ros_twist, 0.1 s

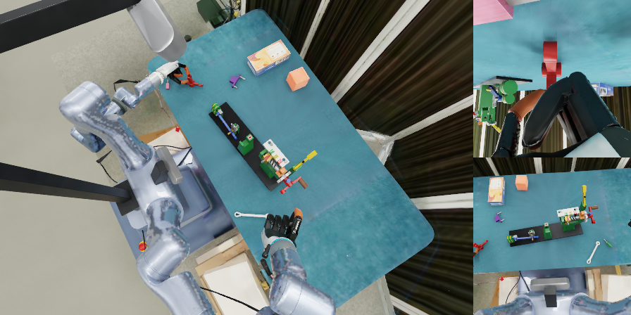R 341 -297 402, 96 6 -26, -25 -18 -95, 16, tips -34 96 110, -58 111 138, -43 77 79, -57 76 66, -73 78 56. L 307 440 46, 66 -58 -48, 65 76 -1, 20, tips 12 96 116, 35 120 140, 30 83 80, 44 81 69, 59 84 56. Camera 197 -224 1051, 12 20 -97, 87 -50 0

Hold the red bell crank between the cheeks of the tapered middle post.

right_twist: {linear: {x: 0.000, y: 0.000, z: 0.000}, angular: {x: 0.00, y: 0.00, z: 0.00}}
right_gripper: {position: 0.020}
right_thumb: {thumb_x: 0.000, thumb_y: 0.000, thumb_z: 0.000}
right_index: {index_x: 0.000, index_y: 0.000, index_z: 0.000}
right_middle: {middle_x: 0.000, middle_y: 0.000, middle_z: 0.000}
right_ring: {ring_x: 0.000, ring_y: 0.000, ring_z: 0.000}
right_little: {little_x: 0.000, little_y: 0.000, little_z: 0.000}
left_twist: {linear: {x: 0.000, y: 0.000, z: 0.000}, angular: {x: 0.00, y: 0.00, z: 0.00}}
left_gripper: {position: 0.026}
left_thumb: {thumb_x: 0.000, thumb_y: 0.000, thumb_z: 0.000}
left_index: {index_x: 0.000, index_y: 0.000, index_z: 0.000}
left_middle: {middle_x: 0.000, middle_y: 0.000, middle_z: 0.000}
left_ring: {ring_x: 0.000, ring_y: 0.000, ring_z: 0.000}
left_little: {little_x: 0.000, little_y: 0.000, little_z: 0.000}
